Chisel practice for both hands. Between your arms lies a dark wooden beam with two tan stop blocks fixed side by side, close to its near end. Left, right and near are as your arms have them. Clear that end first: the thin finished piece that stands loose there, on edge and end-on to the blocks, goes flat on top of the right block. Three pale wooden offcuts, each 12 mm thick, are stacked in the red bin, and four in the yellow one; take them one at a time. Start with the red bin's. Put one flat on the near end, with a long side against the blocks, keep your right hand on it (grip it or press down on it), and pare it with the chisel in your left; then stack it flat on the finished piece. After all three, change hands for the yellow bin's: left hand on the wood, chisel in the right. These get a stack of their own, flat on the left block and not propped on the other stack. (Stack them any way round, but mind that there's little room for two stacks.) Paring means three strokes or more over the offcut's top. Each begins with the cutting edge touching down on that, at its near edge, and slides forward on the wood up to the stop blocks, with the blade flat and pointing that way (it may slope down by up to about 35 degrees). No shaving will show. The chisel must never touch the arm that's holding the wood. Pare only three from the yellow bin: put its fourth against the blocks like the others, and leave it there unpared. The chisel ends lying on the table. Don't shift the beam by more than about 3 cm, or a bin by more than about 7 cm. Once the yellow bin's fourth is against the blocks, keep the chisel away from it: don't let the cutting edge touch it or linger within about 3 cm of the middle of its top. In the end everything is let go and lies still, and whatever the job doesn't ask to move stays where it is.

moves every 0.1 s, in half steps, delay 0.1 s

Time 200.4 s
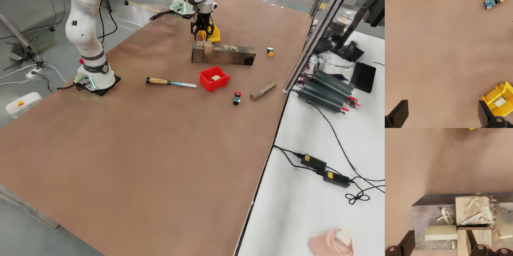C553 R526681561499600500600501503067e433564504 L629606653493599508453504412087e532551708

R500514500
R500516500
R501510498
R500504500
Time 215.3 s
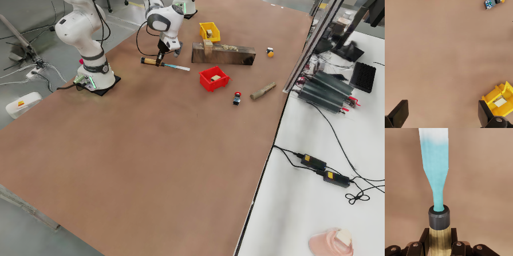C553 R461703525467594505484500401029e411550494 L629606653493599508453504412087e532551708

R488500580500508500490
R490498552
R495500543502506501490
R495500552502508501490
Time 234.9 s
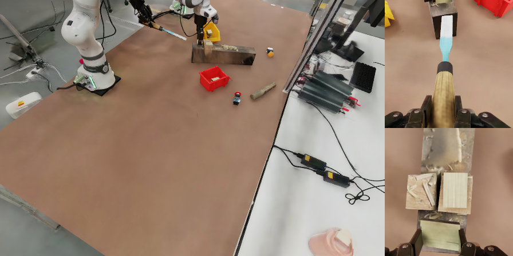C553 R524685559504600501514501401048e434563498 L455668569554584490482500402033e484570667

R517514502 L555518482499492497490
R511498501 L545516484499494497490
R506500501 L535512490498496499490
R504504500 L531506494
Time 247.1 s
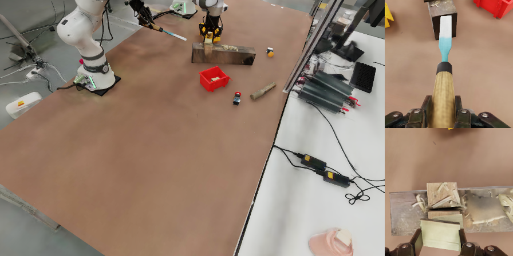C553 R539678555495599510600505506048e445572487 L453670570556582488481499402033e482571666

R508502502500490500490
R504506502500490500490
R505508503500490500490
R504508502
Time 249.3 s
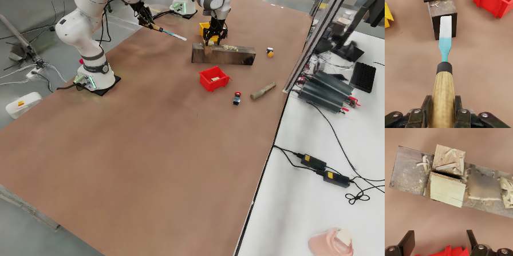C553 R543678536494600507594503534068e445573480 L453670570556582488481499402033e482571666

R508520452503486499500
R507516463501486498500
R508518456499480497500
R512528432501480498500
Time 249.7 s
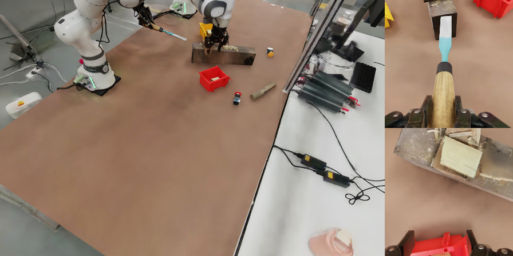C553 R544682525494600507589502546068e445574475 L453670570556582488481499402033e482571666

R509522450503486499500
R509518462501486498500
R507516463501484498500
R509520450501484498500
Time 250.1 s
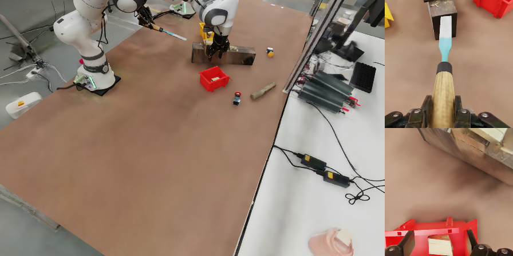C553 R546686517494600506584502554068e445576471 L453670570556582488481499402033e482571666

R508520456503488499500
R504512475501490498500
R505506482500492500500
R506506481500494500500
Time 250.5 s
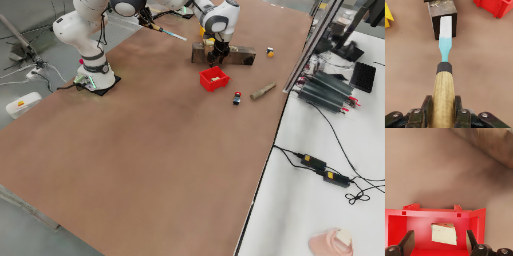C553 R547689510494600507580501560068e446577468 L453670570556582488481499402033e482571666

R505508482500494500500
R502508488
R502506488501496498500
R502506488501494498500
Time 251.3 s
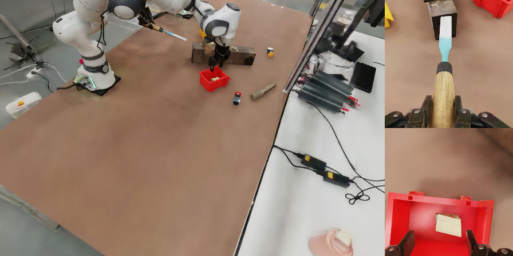C553 R548691505494600506577500564068e446579466 L453670570556582488481499402033e482571666

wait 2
R506516501502502501500
R510532499502508501500
R515552497500512500500
R515554497498512499500
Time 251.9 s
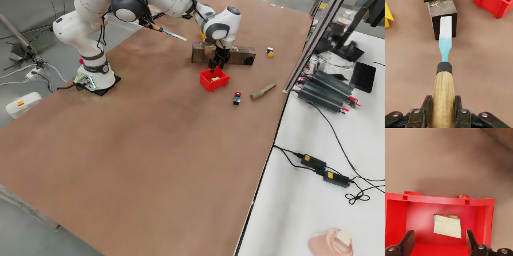C553 R550698504494600507580500560068e449582466 L453670570556582488481499402033e482571666

R512546500498510499500
R510534499500510500500
R508526498500508500500
R508522498
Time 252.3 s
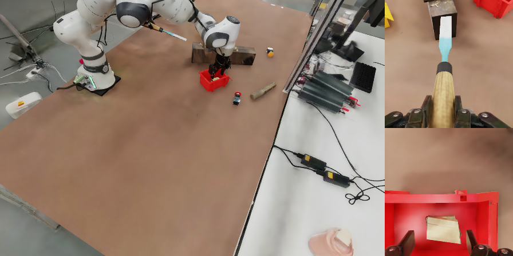C553 R551705504495600508583500555068e451586466 L453670570556582488481499402033e482571666

R504512500
R502510501500502500500
R500510500
R502516501
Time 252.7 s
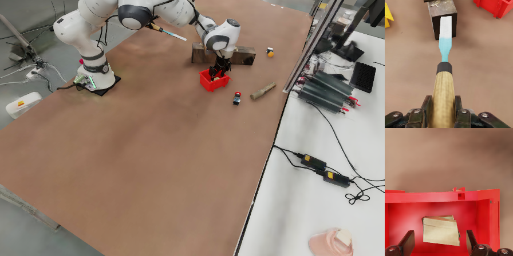C553 R552707504494600508584500554068e453588466 L453670570556582488481499402033e482571666

R502518501
R503514499
R503510499
R503504499
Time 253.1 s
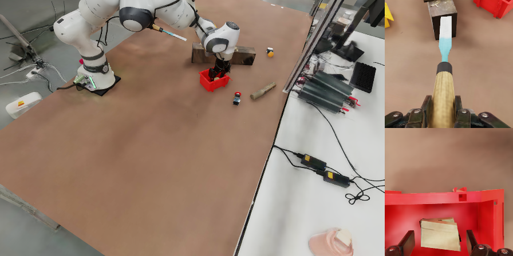C553 R552711504495600508584500554068e453590466 L453670570556582488481499402033e482571666

hold
hold
hold
hold
R500500500498502499460
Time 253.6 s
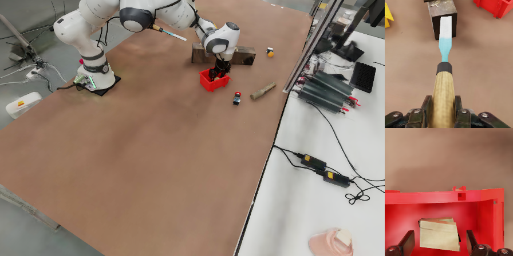C553 R552711504495600508584500554068e454590466 L453670570556582488481499402033e482571666

R500500500498502499460
R497500501500500500460
R498500499500500500460
R498500499500500500460
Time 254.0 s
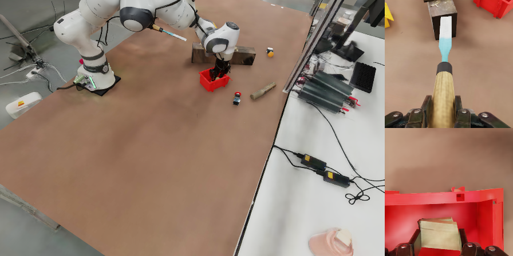C553 R552711504495600507584500554050e454590466 L453670570556582488481499402033e482571666

R498500499500500500460
R500500500500500500460
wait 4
R500484500500506500490
R500468500500510500490
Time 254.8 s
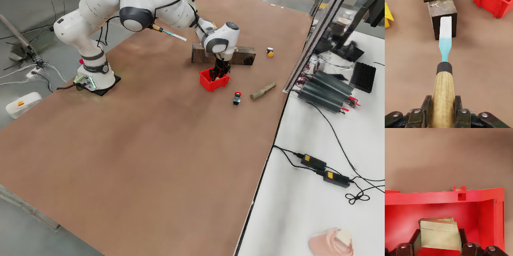C553 R552709504495600507586500551050e452587467 L453670570556582488481499402033e482571666

R497426501500522500490
R494398503499534502490
R485408510499538502490
R478440520499538502490
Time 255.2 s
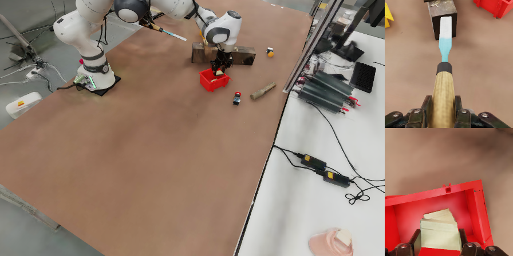C553 R552692504497600507595501532050e448580468 L453670570556582488481499402033e482571666

R471478528500538500490
R473484529501538498490
R469484531500538500490
R469488531498538499490
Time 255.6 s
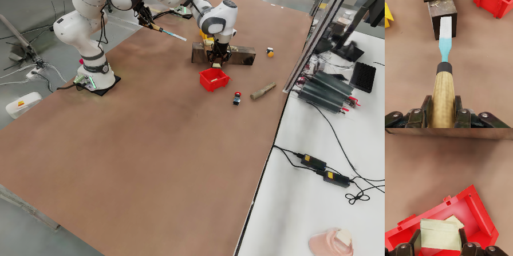C553 R546687511499600508600501501050e442571473 L453670570556582488481499402033e482571666

R469492531497538501490
R469492531498538499490
R469490531500538500490
R469490531500538500490
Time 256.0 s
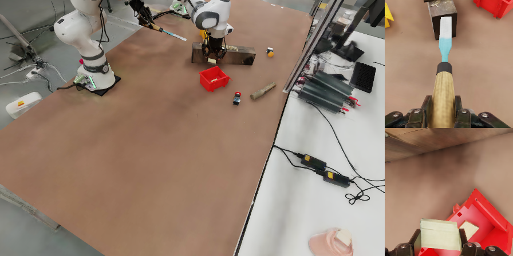C553 R540685518501600508596501472050e437566478 L453670570556582488481499402033e482571666

R469492531499538502490
R471492532498538499490
R469490531498538499490
R468490530498538499490
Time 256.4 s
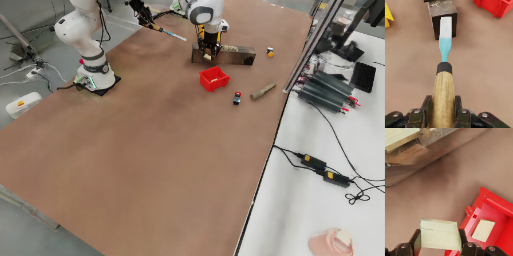C553 R534684523503600506586501449050e433562482 L453670570556582488481499402033e482571666

R471490532499538502490
R474492536500538500490
R473494540500538500490
R473494540498538499490
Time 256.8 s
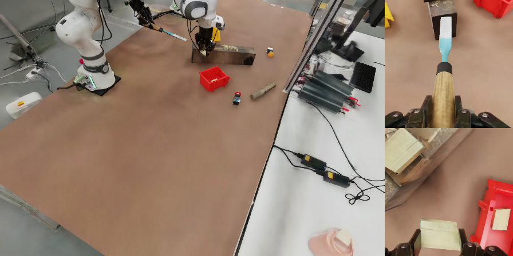C553 R529682531504600505568501427049e429559487 L453670570556582488481499402033e482571666

R477494547499538502490
R480496549499538502490
R483498557499538502490
R487498561497538501490
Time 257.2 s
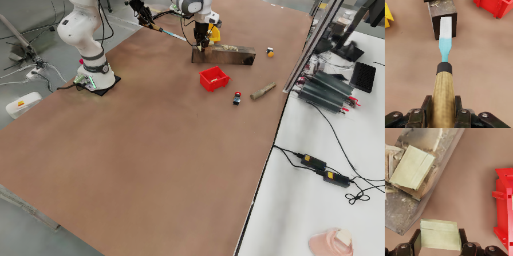C553 R524681543505600504541501409049e428558492 L453670570556582488481499402033e482571666

R496500562497530501490
R502504551499522502490
R507506538500518500490
R504504530498514499490
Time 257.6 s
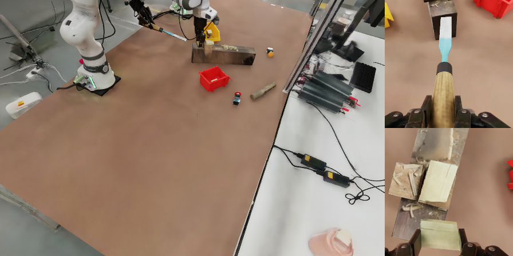C553 R524682552505600503527501404049e430559496 L453670570556582488481499402033e482571666

R502502526498510499490
R501502519499506502490
R503504511499504502490
R502502513499506502490
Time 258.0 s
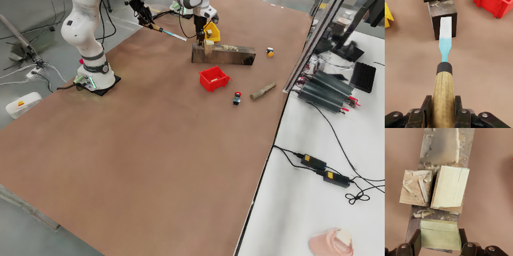C553 R524682556505600502522501402049e431561498 L453670570556582488481499402033e482571666

R502502517
R503502515498504499490
R504502514500506500490
R501504510
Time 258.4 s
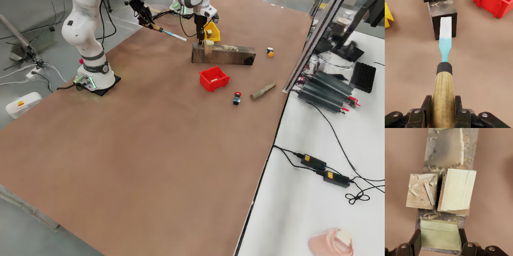C553 R524682559505600502518501402049e432562499 L453670570556582488481499402033e482571666

R502502505
hold
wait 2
R506516501498502499490 L510500494500498500490
R511532501498504499490 L522502489500494500490
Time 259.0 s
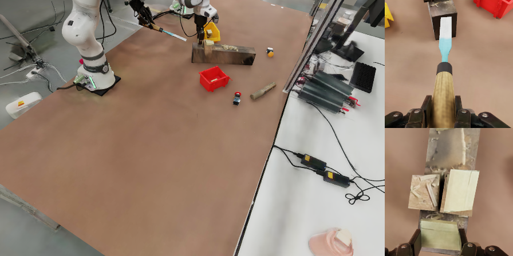C553 R524683560505600502517501401049e434563499 L453670569556582489481499402033e482572666

R515530501 L544506478500488500490
R515514501 L552510471501484498490
R512498500 L543508476501488498490
R506502501 L531506485500492500490
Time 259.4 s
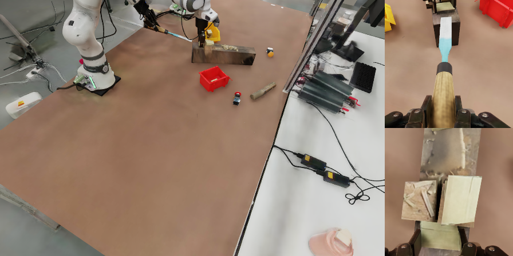C553 R526687560505600501516500401049e436565500 L463671564558581494490500400033e484574664

R506506501 L526502494
R507506499 L532502495500496500490
R507506499 L528504495500496500490
R507504499 L518504496
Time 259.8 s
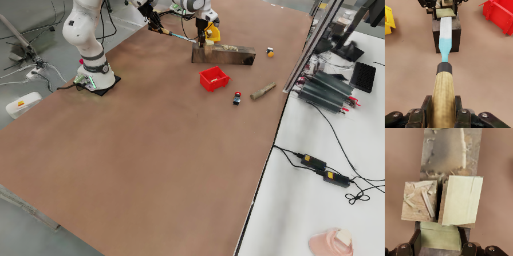C553 R526688560505600501516500401049e437565500 L469672563558581496493499400033e485575662

R507506499 L512504495500498500490
R507504499 L513504498
R507504499 L514504499
R507504499 L513502500
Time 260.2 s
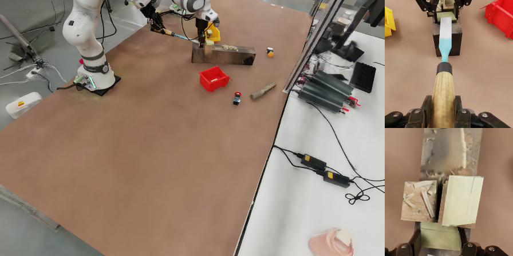C553 R526688560505600501516500401049e437565500 L472672562558581497494500400033e486575662

R507504499 L515502501
R507504499 L511500501
R507504499 L504500500
R507504499
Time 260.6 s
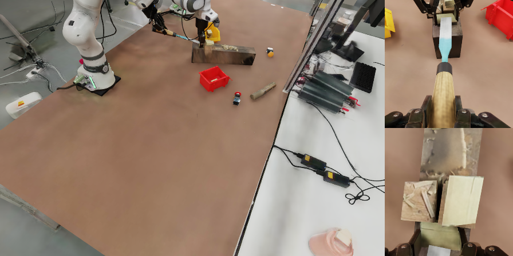C553 R526688560505600501516500401049e437565500 L473673562558581496494500400033e487574662

R507504499
R507504499
R507502499
R507502499
R507504499
R507504499
R507502499
R507502499
R507504499
R507504499
R504504500 L496506503
R503504499 L491512504
R503504499 L491516504
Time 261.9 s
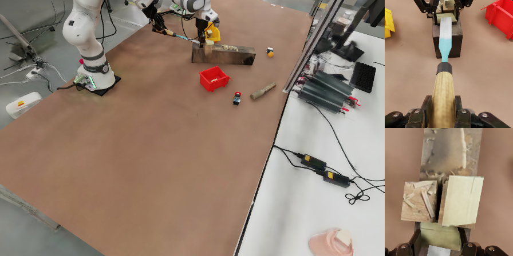C553 R526688560505600501516500401049e437565500 L472674563558581496494499400033e487574662

R503504499 L496516500
R503504499 L506512497
R503504499 L515510497
R503504499 L520508497
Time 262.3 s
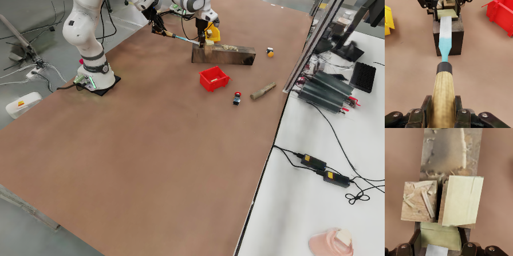C553 R526688560505600501516500401049e437565500 L474676563558581496494499400033e487574662

R503504499 L522508498
R503504499 L522506498
R503504499 L523506499
R503504499 L521506500
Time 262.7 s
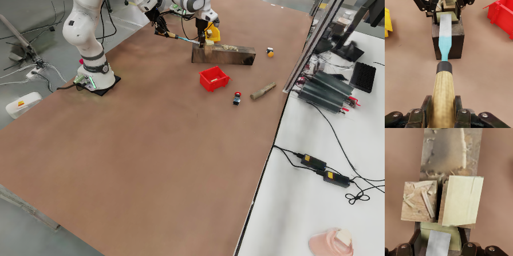C553 R526688560505600501516500401049e437565500 L478677563558581496494499400033e488574662

R503504499 L519504499
R503504499 L512490500
R503504499 L513478498
R503504499 L496472498
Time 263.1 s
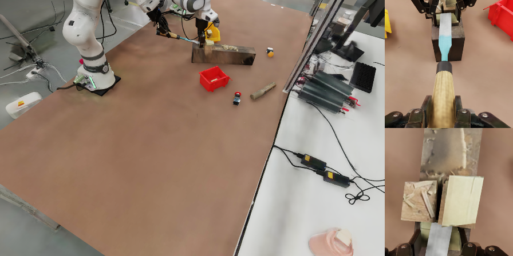C553 R526688560505600501516500401049e437565500 L479676563558582496494499400033e489573663

R503504499 L477476501
R503504499 L458488502
R503504499 L452496504
R503504499 L477508501
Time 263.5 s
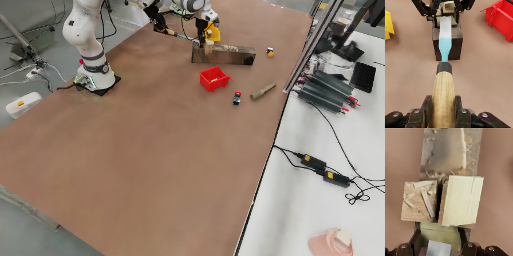C553 R526688560505600501516500401049e437565500 L472672563558581495494499400033e487573663

L496516498
R503504499 L504518497
R503504499 L499516497
R503504499 L503510499
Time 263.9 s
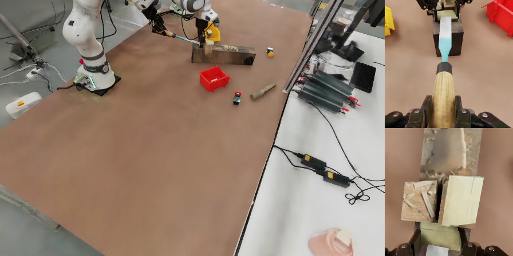C553 R526688560505600501516500401049e437565500 L472675563558581496494499400033e487574662

L512508500
R503504499 L520508497
L523508496
R503504499 L522506498
